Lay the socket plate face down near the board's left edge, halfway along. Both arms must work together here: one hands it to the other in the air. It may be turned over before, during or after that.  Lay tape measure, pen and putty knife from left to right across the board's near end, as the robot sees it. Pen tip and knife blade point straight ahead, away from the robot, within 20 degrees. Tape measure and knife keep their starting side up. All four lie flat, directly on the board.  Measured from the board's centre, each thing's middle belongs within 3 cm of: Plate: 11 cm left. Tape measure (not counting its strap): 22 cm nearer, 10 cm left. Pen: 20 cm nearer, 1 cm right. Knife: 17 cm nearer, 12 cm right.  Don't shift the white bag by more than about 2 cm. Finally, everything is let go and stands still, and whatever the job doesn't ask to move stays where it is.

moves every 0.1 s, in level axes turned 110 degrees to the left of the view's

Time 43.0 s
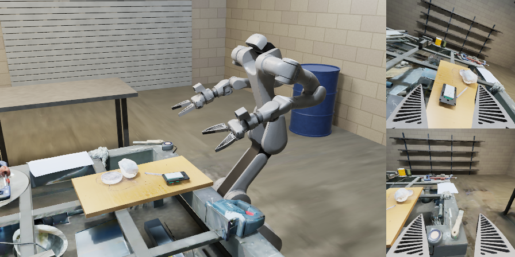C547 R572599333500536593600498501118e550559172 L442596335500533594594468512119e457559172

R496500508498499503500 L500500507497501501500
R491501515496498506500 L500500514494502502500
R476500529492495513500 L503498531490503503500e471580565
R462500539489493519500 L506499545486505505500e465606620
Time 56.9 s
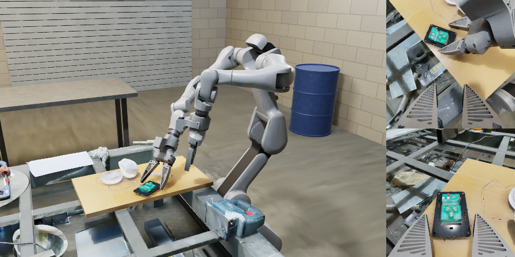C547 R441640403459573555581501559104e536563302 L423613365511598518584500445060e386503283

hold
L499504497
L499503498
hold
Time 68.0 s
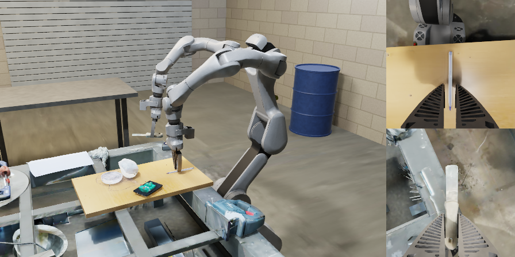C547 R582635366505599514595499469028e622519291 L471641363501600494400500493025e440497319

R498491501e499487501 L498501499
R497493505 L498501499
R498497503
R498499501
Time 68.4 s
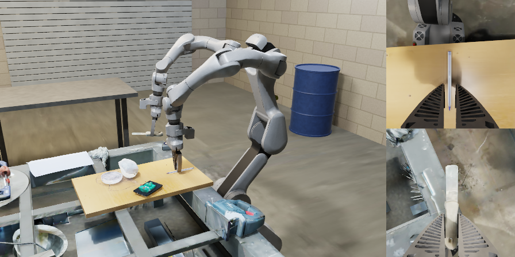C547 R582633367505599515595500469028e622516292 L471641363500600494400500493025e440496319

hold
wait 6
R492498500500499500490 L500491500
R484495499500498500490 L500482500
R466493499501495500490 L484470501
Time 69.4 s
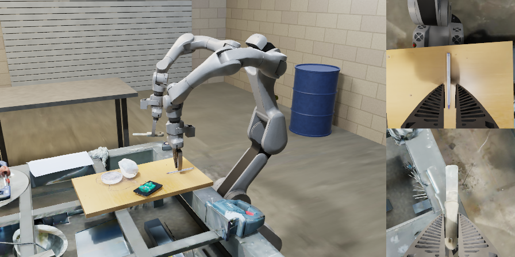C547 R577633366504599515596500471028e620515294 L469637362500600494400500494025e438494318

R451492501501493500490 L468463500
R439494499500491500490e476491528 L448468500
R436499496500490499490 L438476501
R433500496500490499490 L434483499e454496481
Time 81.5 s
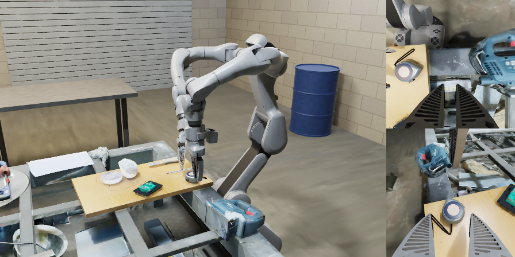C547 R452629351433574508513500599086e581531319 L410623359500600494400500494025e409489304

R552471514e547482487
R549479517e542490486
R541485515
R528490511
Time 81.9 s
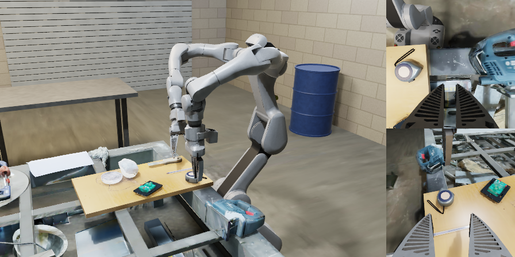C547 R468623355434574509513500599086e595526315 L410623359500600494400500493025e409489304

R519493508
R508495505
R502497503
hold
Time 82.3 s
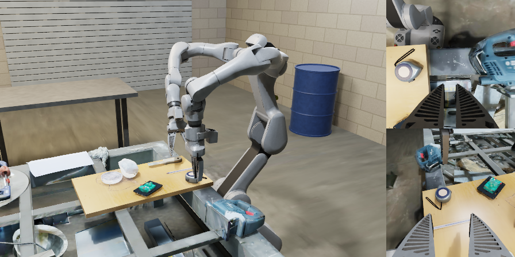C547 R472621357434575509514500599086e598525313 L410623359500600494400500493025e409489304

hold
hold
hold
hold
hold
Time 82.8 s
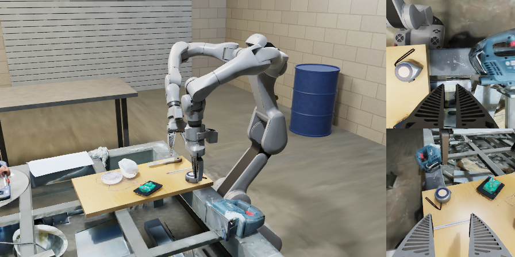C547 R472621357434574509514500599086e598525313 L410623359500600494400500493025e409489304

hold
hold
hold
hold
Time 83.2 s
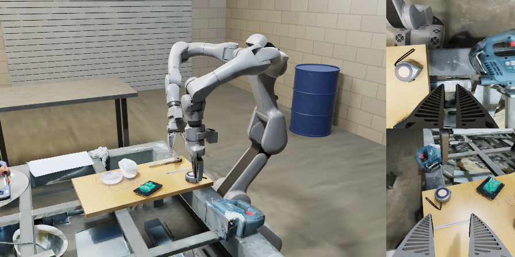C547 R472621357434574509514500599086e598525313 L410623359500600494400500493025e409489304

hold
hold
hold
hold
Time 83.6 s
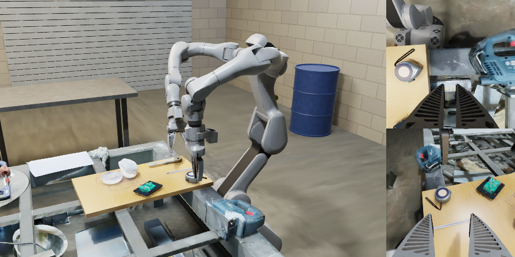C547 R472621357434574509514500599086e598525313 L410623359500600494400500493025e409489304

done
